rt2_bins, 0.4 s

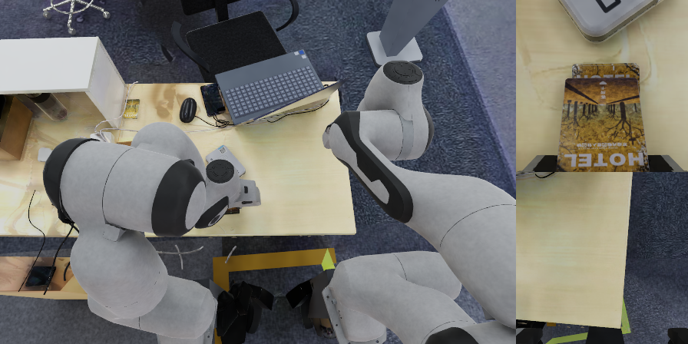R 330 -249 300, -2 1 -100, 1 -100 -1, 78. L 284 106 36, 0 0 -100, -2 -100 0, 50. Camera -45 35 1057, 40 -3 -92, -8 -100 0

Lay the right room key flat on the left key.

0 128 128 128 128 128 128 0 128 128 128 128 128 128 105
